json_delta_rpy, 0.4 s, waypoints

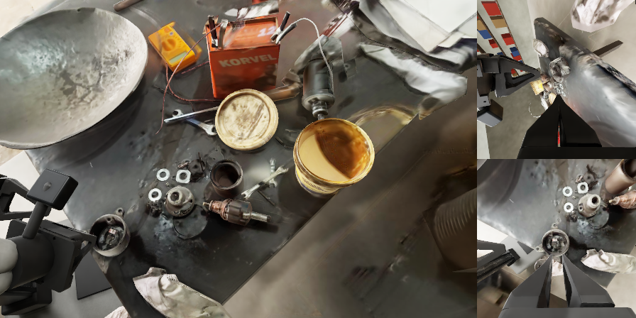R 414 -145 89, 25 32 -92, 80 -60 1, 17. L 348 -71 87, 74 -41 -53, -32 48 -82, 0. Camera 649 -314 558, 6 43 -90, 95 -30 -8

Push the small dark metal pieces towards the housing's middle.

{"done": true}
